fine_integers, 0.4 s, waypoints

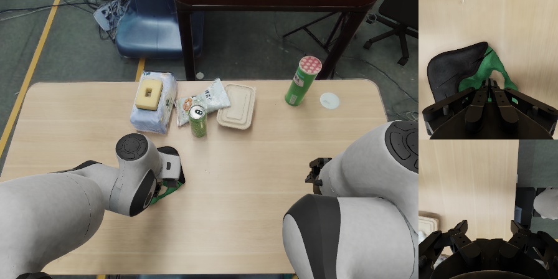R 332 -251 313, 1 0 -100, -100 -1 -1, 85. L 438 142 37, 2 1 -100, -100 -1 -2, 1. Camera 220 -37 902, 40 2 -92, 2 -100 -1
33247,-25115,31276,-22256,22123,-143,8494,43832,14207,3735,-22151,22037,-97,146

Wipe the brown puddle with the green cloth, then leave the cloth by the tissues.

33243,-25116,31271,-22258,22123,-142,8494,45646,16084,3509,-22064,22270,-45,24
